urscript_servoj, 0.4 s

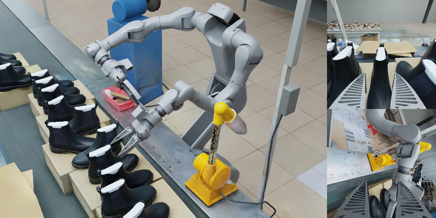R joints 12 -30 -96 -41 47 79 75, 513 20 357, -21 83 -52, 24 56 79, 79. L joints 56 -6 5 -118 9 71 -4, 710 173 250, 87 -4 -49, -5 -100 0, 74. Camera 1226 1317 1312, -46 -69 -56, -83 55 0
servoj([0.2181, -0.5288, -1.6771, -0.7136, 0.8124, 1.3833, 1.3014]) # right
rq_move(87) # right
servoj([0.9858, -0.1123, 0.0811, -2.0636, 0.1622, 1.2445, -0.0623]) # left
rq_move(97) # left

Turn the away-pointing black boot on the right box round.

rq_move(84) # right
servoj([1.0952, -0.1615, 0.1276, -2.3242, 0.4574, 1.3882, -0.2939]) # left
rq_move(96) # left
